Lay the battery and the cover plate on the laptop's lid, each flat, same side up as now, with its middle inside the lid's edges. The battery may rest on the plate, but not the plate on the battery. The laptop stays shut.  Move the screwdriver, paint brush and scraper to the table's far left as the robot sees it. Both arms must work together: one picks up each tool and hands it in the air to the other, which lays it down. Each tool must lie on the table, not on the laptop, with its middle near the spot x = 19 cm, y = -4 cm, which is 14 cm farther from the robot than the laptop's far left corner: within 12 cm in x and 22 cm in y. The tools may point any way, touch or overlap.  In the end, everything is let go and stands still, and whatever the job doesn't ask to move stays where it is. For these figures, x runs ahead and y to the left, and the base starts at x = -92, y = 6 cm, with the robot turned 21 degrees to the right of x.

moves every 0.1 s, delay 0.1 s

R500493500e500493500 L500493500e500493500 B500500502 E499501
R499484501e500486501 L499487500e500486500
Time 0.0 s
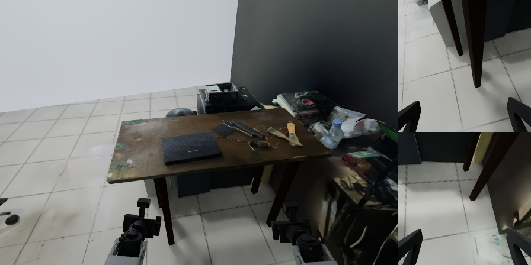C536 R588691358510563577599486498090e577657207 L447689362496562578599512495089e449657211 E500536

R499478501e501480501 L499481500e500480500
R499476501e501478501 L499478500e500478500
R499476501e500477501 L499477500e500477500
R499476501e500477501 L499477500e500477500
R499476501e500477501 L499477500e500477500
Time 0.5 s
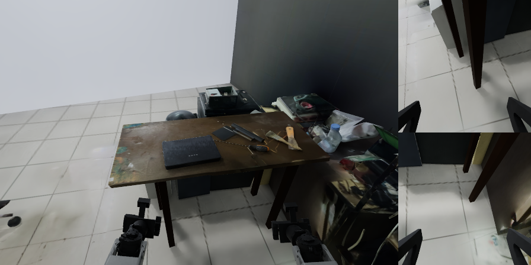C535 R583688363510563577599486499090e573655212 L442686366496562578599512496089e445655215 E500536

R500475501e501477501 L499477500e500477500
R500476501e501477501 L499477500e500477500
R500476501e500477500 L500477500e500477500
R499476500e500477500 L500477500e500477500
R499476500e500477500 L500477500e500477500
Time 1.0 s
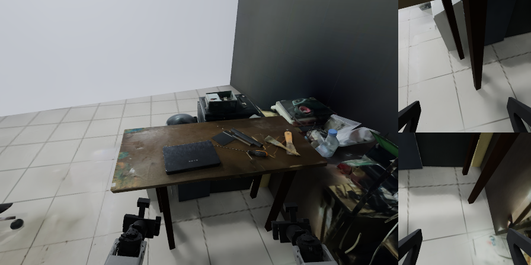C535 R587687358510563577599486499090e576653207 L445685362495562578599512496089e449654210 E500536

R500477500e500477500 L500478500e500477500
R500476501e500477501 L500477500e500477500
R500476501e501477501 L500477500e500477500
R499476501e501477501 L500477500e500477500
R499476500e500477500 L500477500e500477500
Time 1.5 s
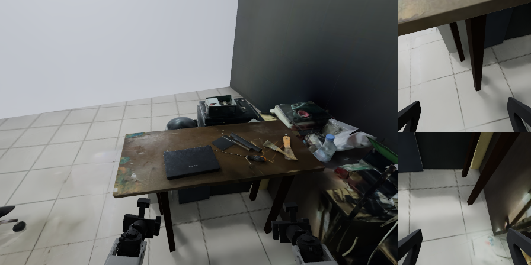C536 R590687361509563577599486500090e582654211 L449685364495562578599512497089e454654212 E500536

R500477500e500477500 L500477500e500477500
R500477500e500477500 L501477500e500477500
R499476501e500477501 L500477500e500477500
R499476501e500477501 L500477500e500477500
R500476501e501477500 L501477500e500477500
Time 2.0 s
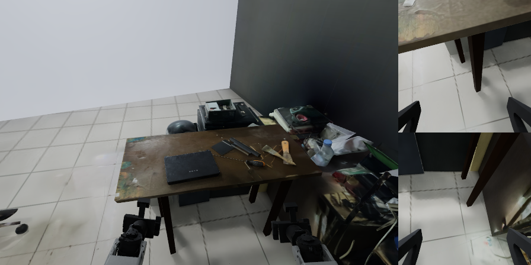C535 R587687360509563577599486500090e579653209 L446685362495562578599512497089e451654211 E500536

R499476500e500477500 L500477500e500477500
R500476500e500477500 L501477500e500477500
R500476500e500477500 L500477500e500477500
R499476501e500477501 L501477500e500477500
R499477501e501477501 L501477500e500477500
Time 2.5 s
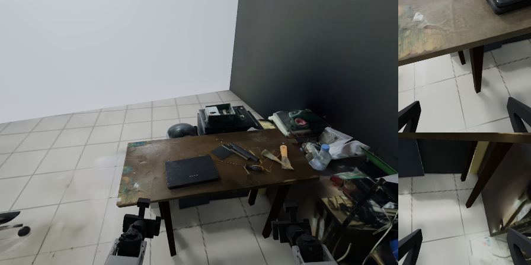C535 R590687363509563577599486500090e581654212 L449685365495562578599512497089e453654214 E500536

R499479500e501479500 L500479500e500479500
R500485500e500486500 L500486500e500486500
R500492500e500493500 L501493500e500493500
R500496501e500497501 L500497500e500497500
R500497501e501498501 L500498500e500498500
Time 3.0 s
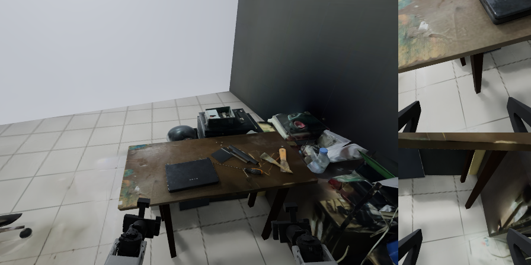C535 R588689362509563577599486499090e578656212 L446687365495562578599512496089e450656214 E500536

R499497501e501498500 L501498501e500498500
R500497500 L501498501
R500497500 L500498500
R499498500 L500497500
R499498501 L501498500
R500497501
R500497501
R499497500 L500498500
R500498500 L500498500
R500498500
R500497501
R499497501
R499497500
R500498500
R500498500 B504498502
R500497501 B509496503
R499497501 B513494503
R499498500 B516492503
R500498500 L500498500 B517491503
R500497501 L500498500 B518491503
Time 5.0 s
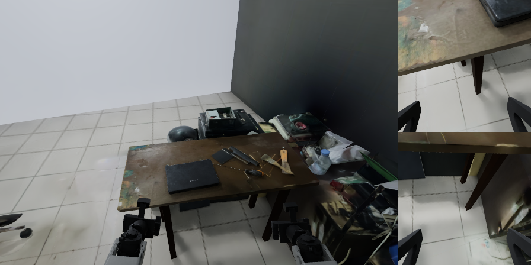C536 R587692363509563577599486500090e579659213 L446690365495562578599512497089e451659214 E500536

R499497501 B518491504
R499497500 B518491504
R500498500 B518491503
R500498501 B518491503
R500497501 B518492503
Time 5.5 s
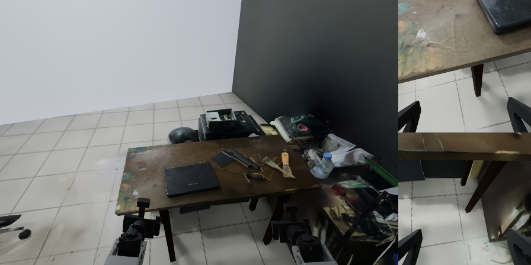C535 R588689362509563577599486500090e579656212 L446687365495562578599512497089e451656214 E500536

R499497500 B518492503
R499498500 B518492503
R500498500 B517491504
R500497501 B517491503
R499497501 B517491503
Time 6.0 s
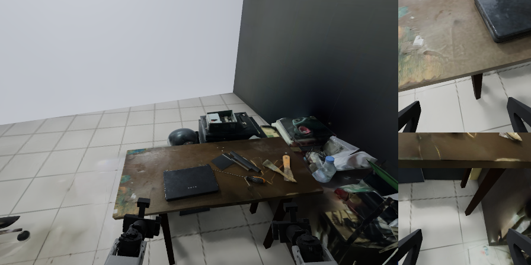C536 R594690362508563577599486501090e587656211 L452687363494562578599512498089e459656211 E500536

R499497500 B518491504
R500497500 B518491504
R500498500 B518491503
R500498501 B518491503
R500498501 B518491503
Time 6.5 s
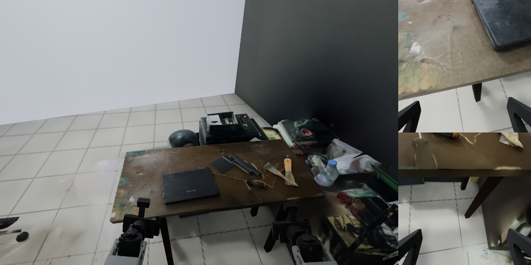C535 R589691362510563577599486499090e578657211 L448689366496562578599512496089e451658215 E500536

R499497501 B517491503
R499497500 B517491504
R500497500 B517491503
R500498500 B518491503
R500498501 B518491503
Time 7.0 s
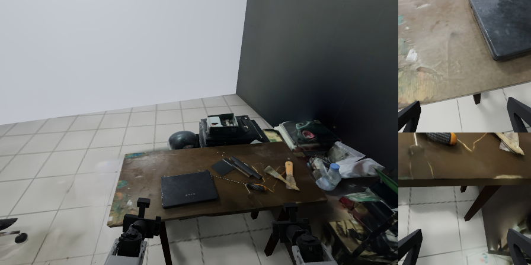C537 R589693359509563577599486500090e580659209 L447691362495562578599512497089e452660211 E500536

R500498500 B518491504
R500498500 B518491504
R500498500 B518492504
R500498500 B518492503
R500498500 B517492503
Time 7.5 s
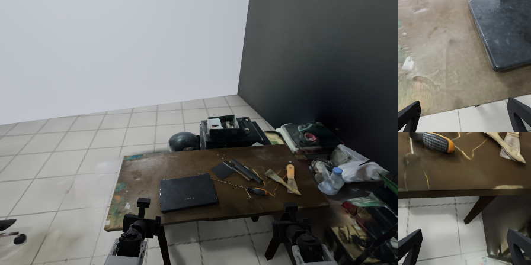C536 R586691361510563577599486499090e576658210 L445689365495562578599512496089e448658213 E500536

R500498500 B517491503
R500498500 B517491503
R500498500 B518491503
R500498500 B518491503
R500498501 B518491503
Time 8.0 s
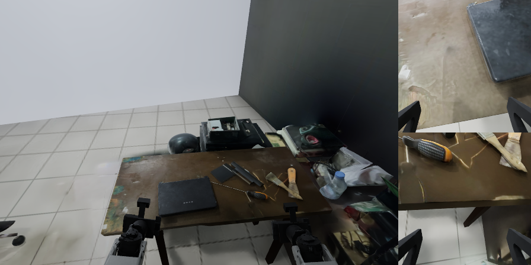C535 R586685360510563577599486499090e575652209 L444683364495562578599512496089e448652212 E500536

R500498501 B518491503
R500498500 B517491503
B517491504
B517491504
B518491503
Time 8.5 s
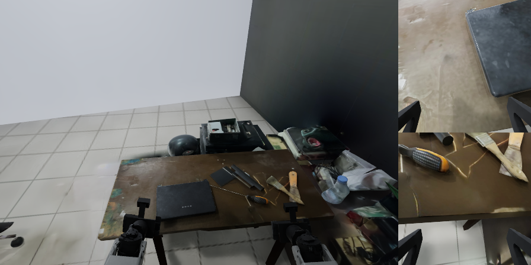C535 R589688365509563577599486500090e580654214 L447686367495562578599512497089e452654216 E500536

B518491503
B518491503
B518491503
B517491503
B517492504
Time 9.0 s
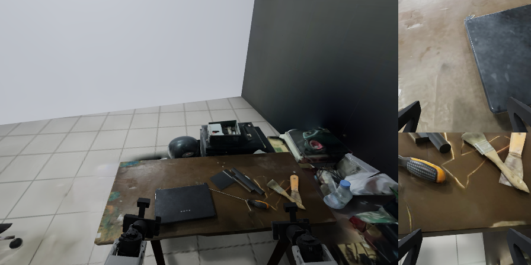C536 R587691360510563577599486499090e576657209 L445688364496562578599512496089e448657213 E500536

B517492504
B518492504
B518491503
R500498500 B518491503
B518491503
